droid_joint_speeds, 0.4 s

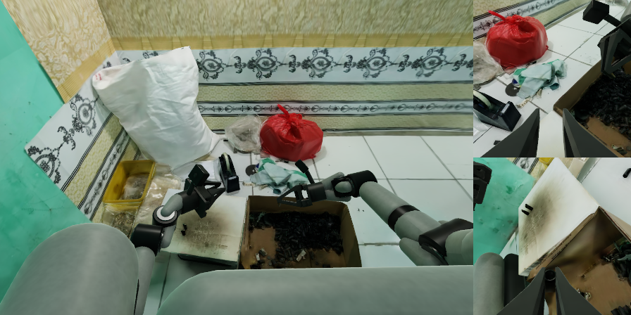R joints -14 21 -17 -64 18 32 -77, 490 -80 189, 0 94 -33, 59 -27 -76, 9. L joints 28 23 5 -118 -1 2 -52, 484 111 264, 59 -75 -29, -80 -60 -7, 20. Torso joints 102. Base. Camera 62 60 818, 70 0 -71, -1 -100 -1

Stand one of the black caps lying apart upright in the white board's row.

[0.01, -0.21, 0.22, 0.09, 0.35, 0.42, 0.09, 0.97, 0.02, -0.19, -0.05, 0.22, 0.05, -0.39, 0.07, 0.77, 0.000, 0.000, 0.000, 0.000]
